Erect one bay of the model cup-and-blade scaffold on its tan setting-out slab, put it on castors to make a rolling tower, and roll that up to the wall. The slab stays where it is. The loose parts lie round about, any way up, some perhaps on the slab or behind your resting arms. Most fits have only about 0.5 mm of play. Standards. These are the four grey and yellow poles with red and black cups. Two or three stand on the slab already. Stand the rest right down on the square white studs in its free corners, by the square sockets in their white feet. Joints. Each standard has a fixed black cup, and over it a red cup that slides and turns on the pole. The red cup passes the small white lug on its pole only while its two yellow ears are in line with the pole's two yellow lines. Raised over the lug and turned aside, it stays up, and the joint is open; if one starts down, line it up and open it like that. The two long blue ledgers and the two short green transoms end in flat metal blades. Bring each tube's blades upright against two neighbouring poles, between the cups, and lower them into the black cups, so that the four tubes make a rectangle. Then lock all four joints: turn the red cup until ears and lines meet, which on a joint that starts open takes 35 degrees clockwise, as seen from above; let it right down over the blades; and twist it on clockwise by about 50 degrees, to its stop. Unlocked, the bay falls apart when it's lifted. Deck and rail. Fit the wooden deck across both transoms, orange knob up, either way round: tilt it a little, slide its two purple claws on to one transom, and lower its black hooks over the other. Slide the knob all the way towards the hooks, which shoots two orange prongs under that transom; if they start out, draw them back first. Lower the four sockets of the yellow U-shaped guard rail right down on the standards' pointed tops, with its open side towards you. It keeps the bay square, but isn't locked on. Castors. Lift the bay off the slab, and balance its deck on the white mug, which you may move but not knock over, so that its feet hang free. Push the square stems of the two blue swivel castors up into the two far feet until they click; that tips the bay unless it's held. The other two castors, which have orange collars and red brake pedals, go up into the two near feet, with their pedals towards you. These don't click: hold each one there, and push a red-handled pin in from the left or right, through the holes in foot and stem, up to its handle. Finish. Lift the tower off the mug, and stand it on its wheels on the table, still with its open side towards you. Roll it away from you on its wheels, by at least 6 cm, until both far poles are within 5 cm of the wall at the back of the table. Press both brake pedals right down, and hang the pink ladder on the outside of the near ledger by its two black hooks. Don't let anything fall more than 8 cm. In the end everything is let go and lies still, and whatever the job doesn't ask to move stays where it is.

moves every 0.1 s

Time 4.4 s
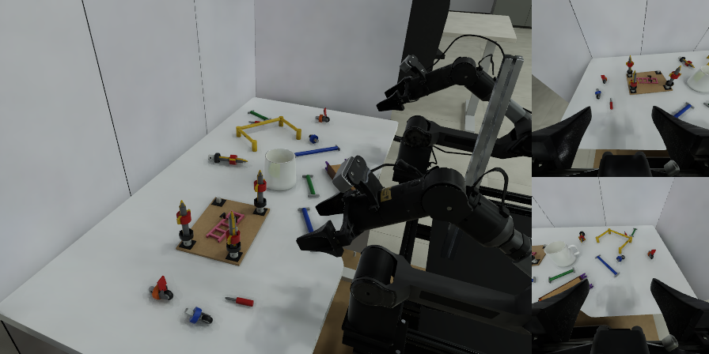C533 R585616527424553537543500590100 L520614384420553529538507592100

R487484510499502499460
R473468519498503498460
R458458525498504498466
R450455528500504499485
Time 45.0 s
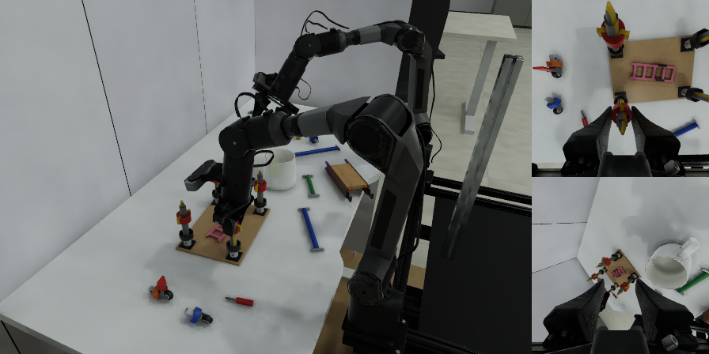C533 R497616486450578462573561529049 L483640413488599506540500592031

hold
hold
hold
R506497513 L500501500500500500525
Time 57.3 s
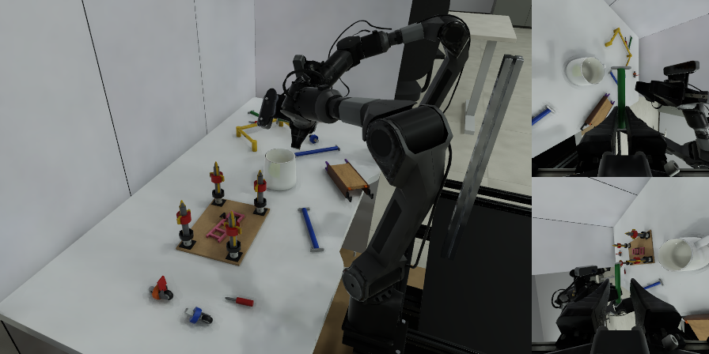C533 R520602485437540434522591535032 L524606470513558580525420554011

R503498494500497502500
R503499495
R502499495
R502499495
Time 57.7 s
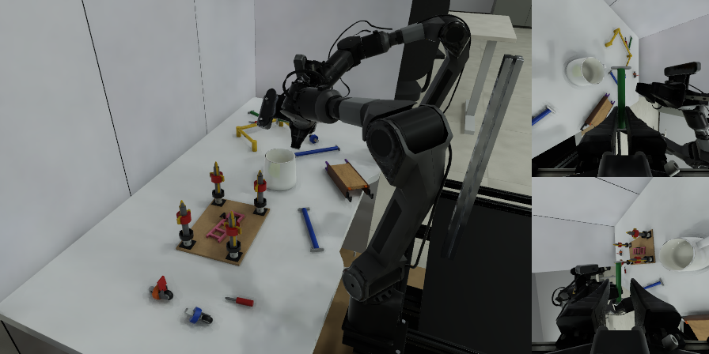C533 R521601485437540433520591535032 L524606470513558580525420554011

R501500495
R501500497
R501500498
hold
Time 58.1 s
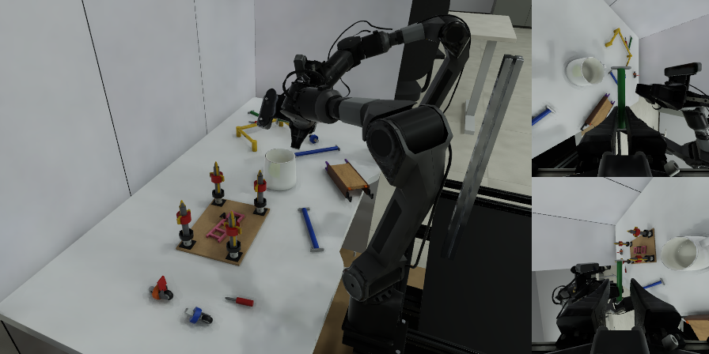C533 R521601484437539433519592535032 L524606470513558580525420554011

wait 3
R493505491498501500500
R487509484
R483511482497502501500
R484511489498503500500
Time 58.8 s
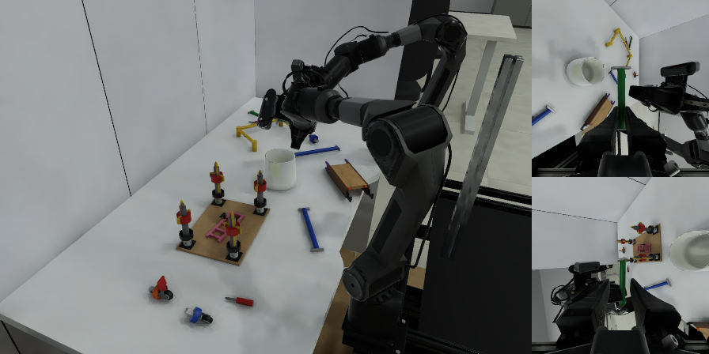C533 R519603478438536431518593533032 L524606470513558580525420554011

R486510492499503500500
R487508493
R488508494
R490507496
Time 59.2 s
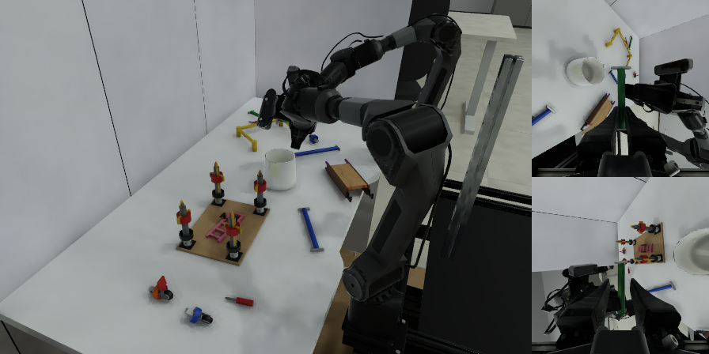C533 R516605475437536431518593532032 L524606470513558580525420554011

R490504497
R490503497
R489503497
R489503497
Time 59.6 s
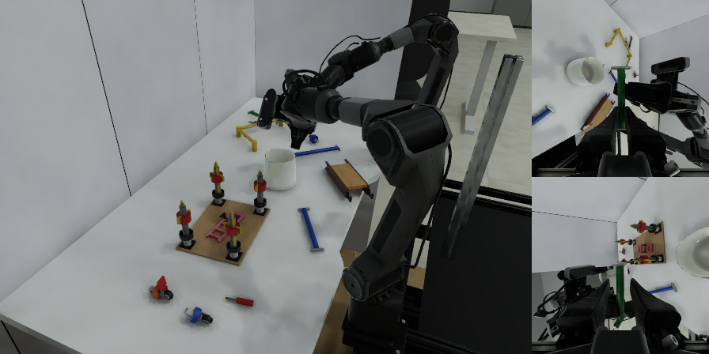C533 R515606473438536431519593532032 L524606470513558580525420554011

R490502498
R492501500
R493500501
R494500502
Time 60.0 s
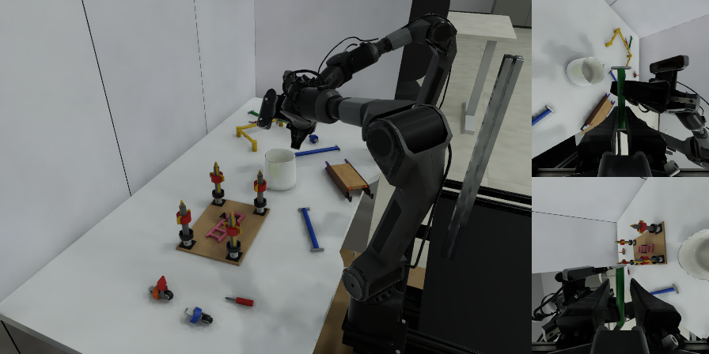C533 R514607472437536431519593532032 L524606470513558580525420554011

R494500502
R495500502501501501491
R495500502501501501491
R496500502500501500482
R497500501500501500484
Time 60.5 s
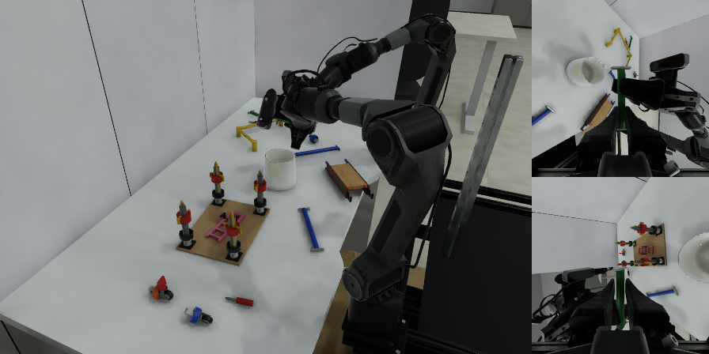C533 R513607472437536431518593532017 L524606470513558580525420554011

R498500501500501500488
R499500501500501500490
R499500501500501500495
R499500501500500500495
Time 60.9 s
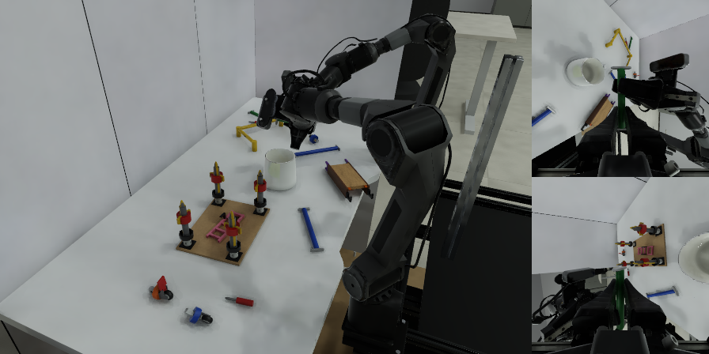C533 R512607472437536432518593532012 L524606470513558580525420554011

R500500501500500500495
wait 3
L501500500500499500522
L500500500500499500522
L500500500500500500515
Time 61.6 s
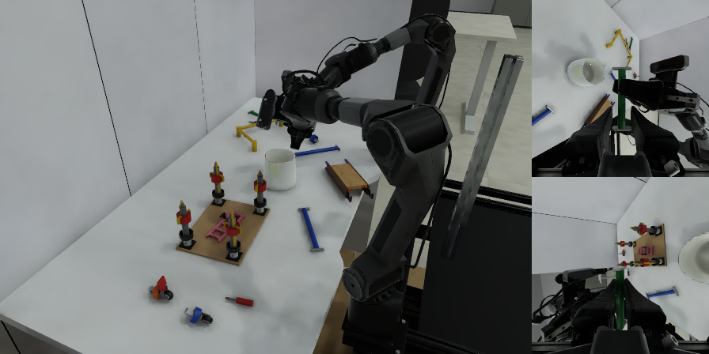C533 R512607472437536432518593532012 L523606470513558580524420554030

hold
hold
hold
hold
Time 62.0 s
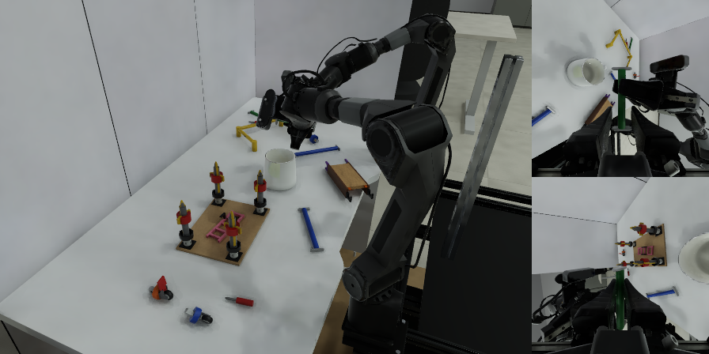C533 R512607472437536432518593532012 L523606470513558580524420554031

L500492488
L498484477
L496478469
L496476465
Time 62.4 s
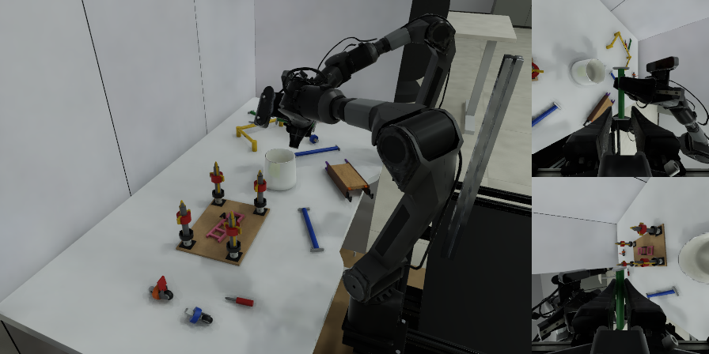C533 R512607472437536432518593532012 L522602465513557581525419554031

L498483476
L500489487
L500493496
L499495498
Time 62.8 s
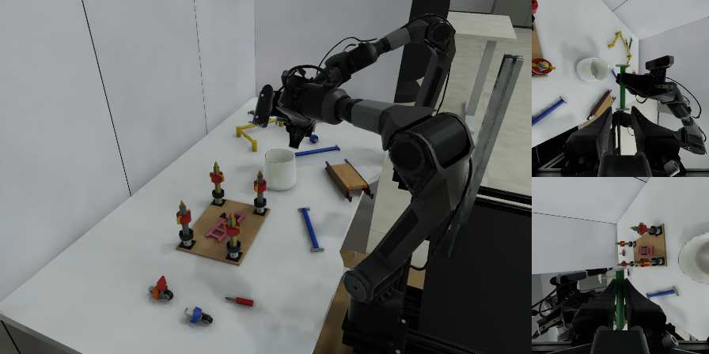C533 R512607472437536432518593532012 L522599459514558580524420554031

L499495498
L499494498
L500495499
L500497499
hold
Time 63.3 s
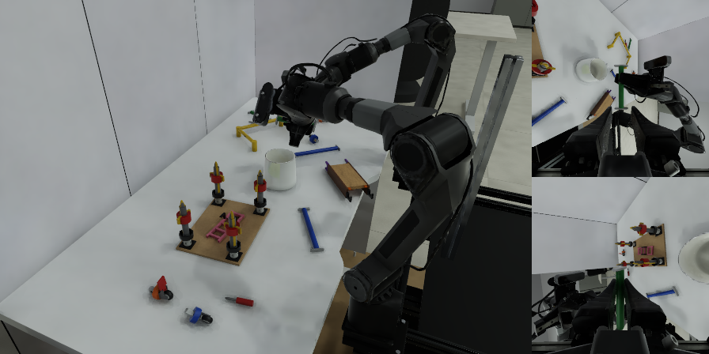C533 R512607472437536432518593532012 L522598459513558580525420554031

hold
hold
hold
R491508498505499498490 L491509492499496498540
R483517496509499497490 L483518483499492496540
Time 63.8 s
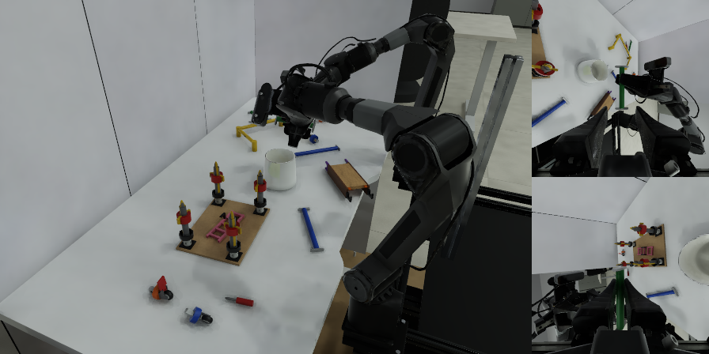C533 R511608472437538432519592534012 L520599457511558581523420555055

R477524496513498495490 L478526477499489495540
R475527495514499494490 L479530476499489493534
R474527495515499494490 L478529477500489493522
R474526496515499495490 L478529477500489493508
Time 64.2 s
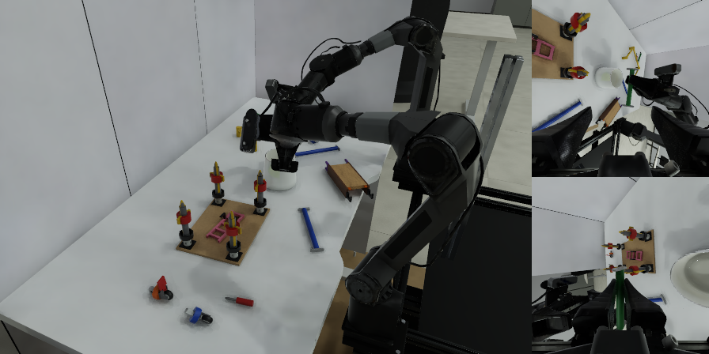C533 R503616470443552436523585548012 L511608449503559581510420559098

R474526496515499495490 L478528476501489494500
R474526496515499496490 L478529476501489494500
R474525496515499496490 L479529476501490493500
R473524496515499496490 L479529477500490493500
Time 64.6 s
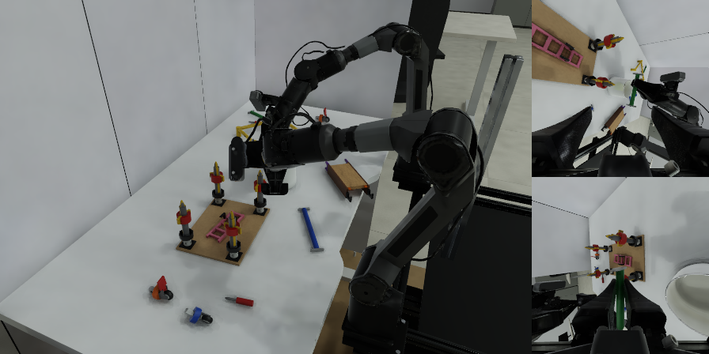C533 R496625469449565444526574562012 L503616440495559581498419559098

R473524496515499496490 L479531477500489492500
R474524495514498496490 L478532477500489492500
R473527494515498495490 L487523485501493494500
R473528494516498495490 L495514494501497496500
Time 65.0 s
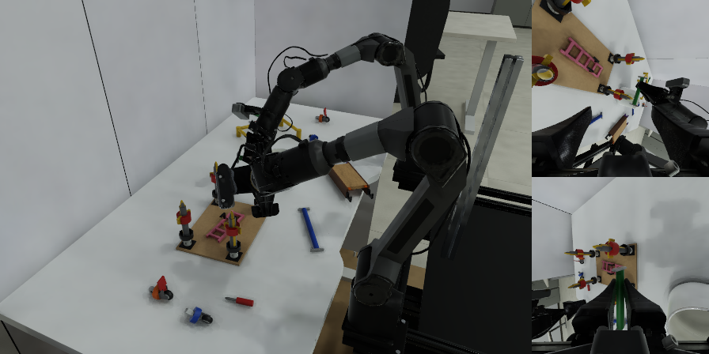C533 R488632468453574452527564572012 L496623433489560579487420559098

R476524494514498495490 L501507500501500497500
R482522495511499497490 L503506501501500497500
R487519495507499498490 L503506501501500497500
R490516495505500499490 L503506501501500497500
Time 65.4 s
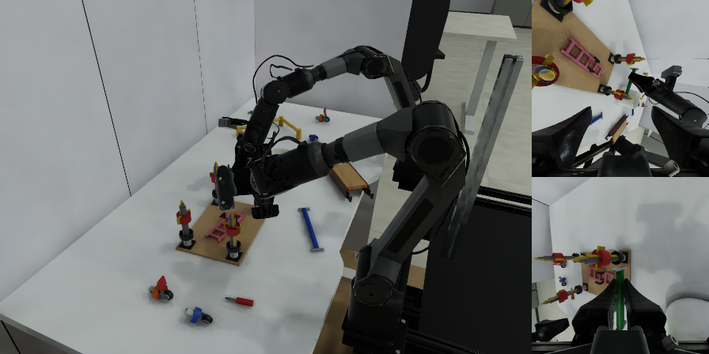C533 R481642467459583462529551581012 L496624433489559580486420558098

R492512495504500500490 L503504501
R494509495 L502503501
R496508496
R497507496
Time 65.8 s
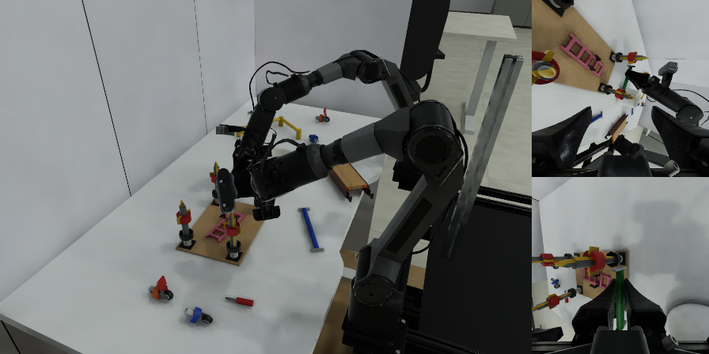C533 R481646466461585464529548583012 L497625433490559580485420557098

R496507495
R496508495
R497509495
R497507496
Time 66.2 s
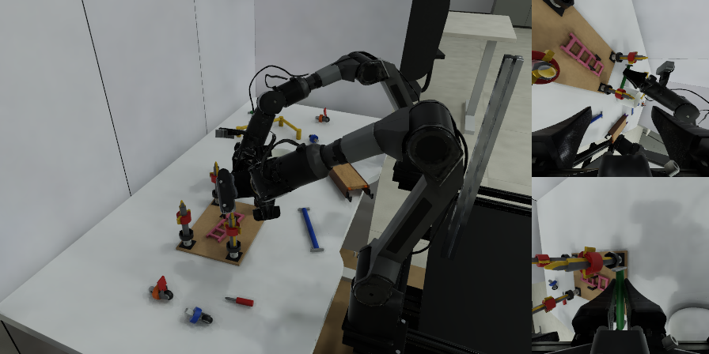C533 R480648466461585465529548583012 L497625433490559580485420557098

R497503497
R498501497
R498500497
R498500497
